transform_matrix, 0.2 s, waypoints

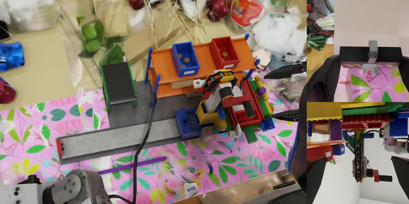R 241 -173 138, 24 90 -36, -97 26 0, 80. L 169 344 42, 7 79 -61, 100 -10 -1, 66. Camera 20 194 715, 40 -21 -89, -28 -95 10
right matrix: -0.096 -0.966 0.242 0.241 -0.345 0.260 0.902 -0.173 -0.934 0.003 -0.358 0.138; gripper: 0.080
left matrix: 0.067 0.995 0.070 0.169 0.602 -0.097 0.792 0.344 0.795 -0.011 -0.606 0.042; gripper: 0.066

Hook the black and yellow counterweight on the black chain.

right matrix: -0.095 -0.966 0.242 0.241 -0.345 0.260 0.902 -0.173 -0.934 0.003 -0.358 0.138; gripper: 0.081
left matrix: 0.140 0.974 0.180 0.172 0.580 -0.228 0.782 0.331 0.803 -0.005 -0.596 0.059; gripper: 0.054
